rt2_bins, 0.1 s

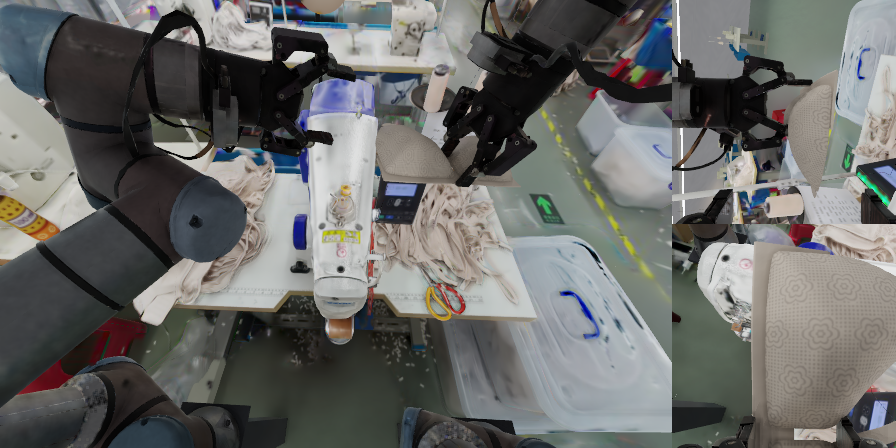R 403 -165 453, -10 30 -95, 96 30 0, 60. L 421 12 539, 29 -89 -34, -11 32 -94, 88. Camera 79 0 745, 58 4 -81, 5 -100 -2

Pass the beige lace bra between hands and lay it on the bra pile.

0 131 139 135 129 128 128 196 128 128 128 128 128 128 0
